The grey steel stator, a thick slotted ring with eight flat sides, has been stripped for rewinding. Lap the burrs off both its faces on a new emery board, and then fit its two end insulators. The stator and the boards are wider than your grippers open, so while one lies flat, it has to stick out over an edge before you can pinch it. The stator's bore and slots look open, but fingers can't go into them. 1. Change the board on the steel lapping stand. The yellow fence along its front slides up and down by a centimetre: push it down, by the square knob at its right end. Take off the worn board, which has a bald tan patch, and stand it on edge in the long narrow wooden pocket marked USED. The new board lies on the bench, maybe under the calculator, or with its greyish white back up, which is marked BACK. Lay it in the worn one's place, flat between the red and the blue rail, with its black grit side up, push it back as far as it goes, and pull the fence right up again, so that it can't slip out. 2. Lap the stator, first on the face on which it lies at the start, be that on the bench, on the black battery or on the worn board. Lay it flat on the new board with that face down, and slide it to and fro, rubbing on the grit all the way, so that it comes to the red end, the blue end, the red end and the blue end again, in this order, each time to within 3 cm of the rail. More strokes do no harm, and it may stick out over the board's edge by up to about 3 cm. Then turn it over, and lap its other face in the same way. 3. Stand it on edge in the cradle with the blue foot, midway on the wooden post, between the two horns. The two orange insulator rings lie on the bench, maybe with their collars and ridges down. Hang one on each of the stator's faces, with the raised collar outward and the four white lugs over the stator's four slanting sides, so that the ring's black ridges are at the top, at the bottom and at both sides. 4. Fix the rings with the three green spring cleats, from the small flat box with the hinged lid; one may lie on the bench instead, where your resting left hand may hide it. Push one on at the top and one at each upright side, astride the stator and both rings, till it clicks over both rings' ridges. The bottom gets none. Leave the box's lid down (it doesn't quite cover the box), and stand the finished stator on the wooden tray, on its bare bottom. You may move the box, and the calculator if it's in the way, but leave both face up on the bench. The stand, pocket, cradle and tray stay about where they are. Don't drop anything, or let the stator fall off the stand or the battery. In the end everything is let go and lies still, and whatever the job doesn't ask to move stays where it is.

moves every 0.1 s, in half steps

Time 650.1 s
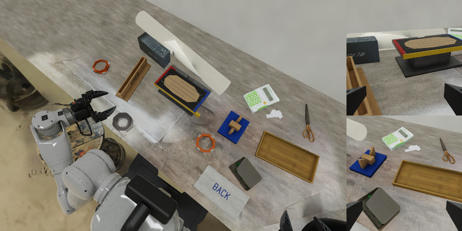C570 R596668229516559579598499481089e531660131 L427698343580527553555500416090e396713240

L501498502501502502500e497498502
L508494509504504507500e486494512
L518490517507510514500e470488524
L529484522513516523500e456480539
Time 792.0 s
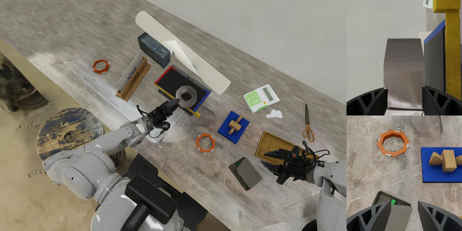C570 R586689276453582534558500581030e586648183 L505704344580503560499600498038e381703268

L505480497
L505480497505502497490
L505482497
L504482495
L504482495
L505482497
L503482498e498498504
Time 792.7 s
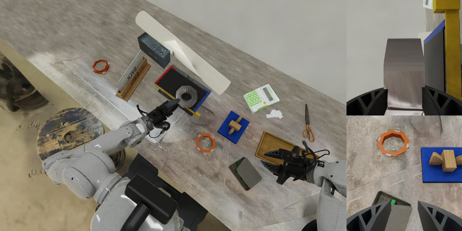C570 R586689276453582534558500581030e586648183 L505704344580503560498600498038e380702269

L498480501506506501490e490486514
L494476506506510508490e478468532
L491470511508514516490e469450547
L496460505512522518490e465432556
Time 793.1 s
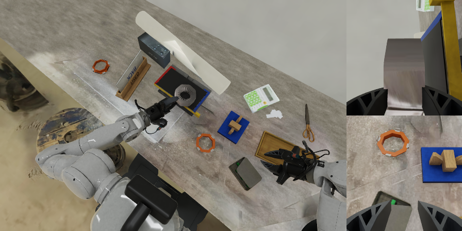C570 R586689276453582534558500581030e586648183 L503702346584509554490599499038e376695276

L504448495513528520490e466418568
L513442484513530523490e472402574
L526434466514536524490e481390580
L539430443515542526490e495382583
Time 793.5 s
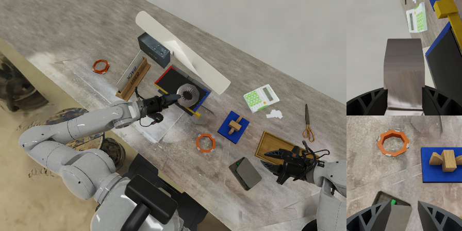C570 R586689276453582534558500581030e586648183 L506692342591522535474596509038e372676290

L549434422514546529490e510380580
L554442400514550529490e525380577
L555450384513550527490e536384570
L550464373510550527490e548394562
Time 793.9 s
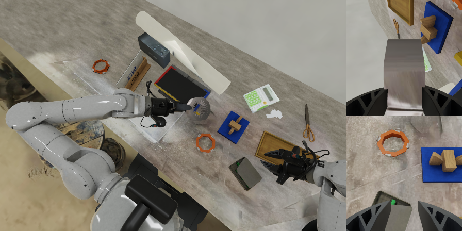C570 R586689276453582534558500581030e586648183 L516682322592539505461588526038e377653304

L539480366509548525490e553406551
L527484377509542521490e553420540
L520484396508536516490e549436530
L512492420506528513490e539454522
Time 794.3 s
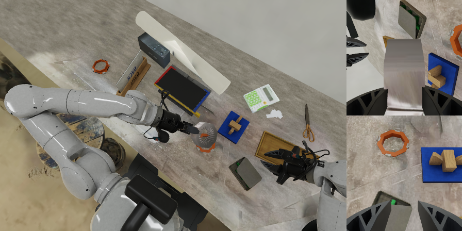C570 R586689276453582534558500581030e586648183 L521681298583553481458581541038e386638312

L507498452503516508490e525474512
L502498482501506502490e511490505
L501496497
L501494502
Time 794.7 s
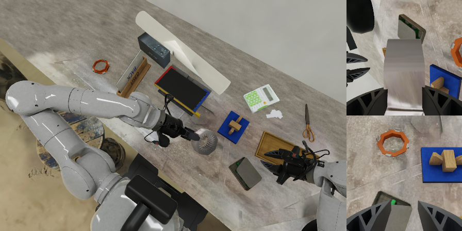C570 R586689276453582534558500581030e586648183 L521681294580555478457579544038e389635314

L504492502
L504494502
L502492503
L502492503
L502492503
L502494503
L504498509503498501490e504496502
L508508531509496506490e517486508
L517522558514494514490e534472516
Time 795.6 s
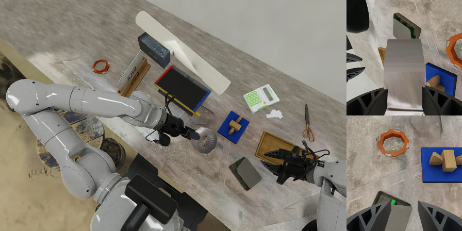C570 R586689276453582534558500581030e586648183 L521683297578560481454576546038e391633315

L523530583522490522490e554462524
L531536597529490526490e574456528
L541534605533490528490e592454530
L553528606535490532490e612456529
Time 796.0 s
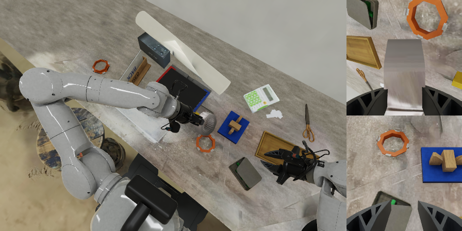C570 R586689276453582534558500581030e586648183 L527691317564576500436554555038e407625320

L568520596537490531490e629464525
L583512579538492528490e640474520
L593506558535494525490e648486510
L603504533530496521490e650500499
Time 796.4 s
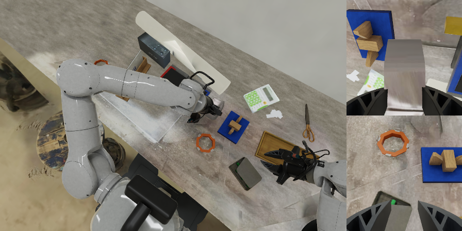C570 R586689276453582534558500581030e586648183 L542695332547585524424524561038e434621323

L607502506527496518490e648512488
L604504484523496516490e643522477
L598506464518496512490e630528469
L585508451514496510490e614532463
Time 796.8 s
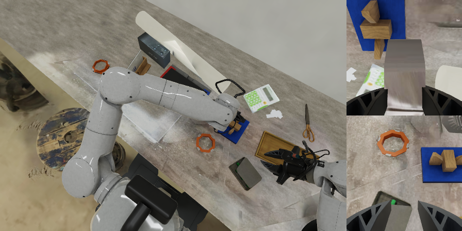C570 R586689276453582534558500581030e586648183 L559696329537586537421508560038e459624320

L570510447511496509490e596532460
L555508452507496507490e575528465
L538504463505498504490e553522472
L521500481e529512483
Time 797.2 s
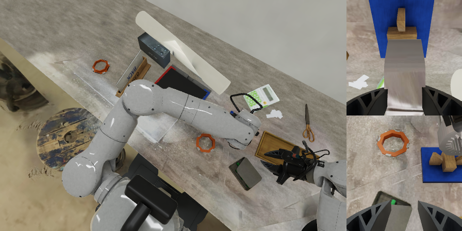C570 R586689276453582534558500581030e586648183 L571699318531586541419501559038e475630313

L509496499e512504492
L504492509
L503490512
L502492511
